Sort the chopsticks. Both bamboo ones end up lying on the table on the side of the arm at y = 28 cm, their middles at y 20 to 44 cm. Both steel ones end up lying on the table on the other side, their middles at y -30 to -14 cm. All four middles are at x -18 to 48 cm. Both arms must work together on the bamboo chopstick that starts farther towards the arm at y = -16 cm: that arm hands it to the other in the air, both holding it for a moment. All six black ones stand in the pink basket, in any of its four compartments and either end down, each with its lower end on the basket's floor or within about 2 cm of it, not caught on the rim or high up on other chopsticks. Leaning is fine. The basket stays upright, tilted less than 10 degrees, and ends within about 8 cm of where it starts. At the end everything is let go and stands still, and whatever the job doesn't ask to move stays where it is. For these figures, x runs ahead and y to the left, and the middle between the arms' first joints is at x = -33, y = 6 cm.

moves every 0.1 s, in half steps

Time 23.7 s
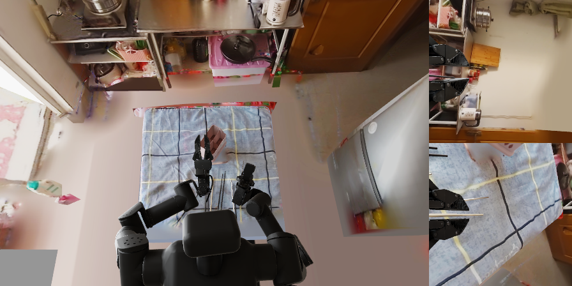C567 R545836346522577560594500466016e578782240 L484775375493479598599491505024e418775267

R505510512
R500512509
R502512510
R502512510
R502510508
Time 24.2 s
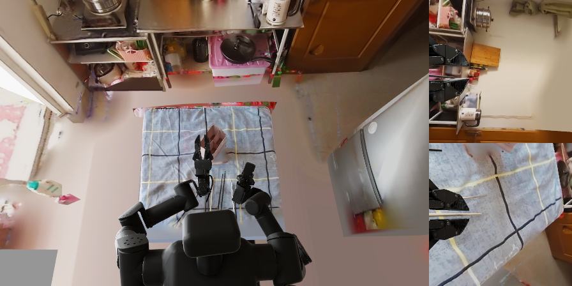C567 R545838348523577560594500465016e577782241 L484775375493479598599491505024e418775267

R500510504
R498510504e509498509
R498512504e510496510
R503512504
R502510501
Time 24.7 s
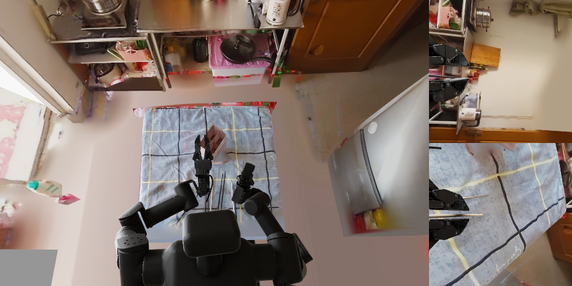C567 R545841349523577560594500465016e578782242 L484775375493479598599491505024e418775267

R502510501
R500500500
R500500500
R500500500
hold
